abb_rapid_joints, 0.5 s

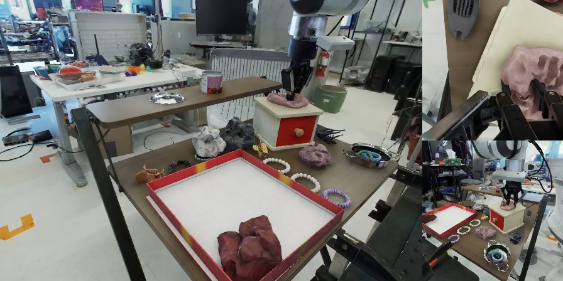R joints -17 47 0 -86 0 134 -21, 687 -202 124, 0 1 -100, -8 100 1, 30. Camera 278 428 336, 69 -55 -46, -61 -79 4
MoveAbsJ [-17.0,46.9,0.4,-85.8,0.2,134.1,-20.9], vmax, fine, tool0;
g_MoveTo 30.1;

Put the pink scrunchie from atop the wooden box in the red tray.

MoveAbsJ [-16.8,44.4,0.3,-86.3,-0.4,131.8,-20.4], vmax, fine, tool0;
g_MoveTo 0.0;
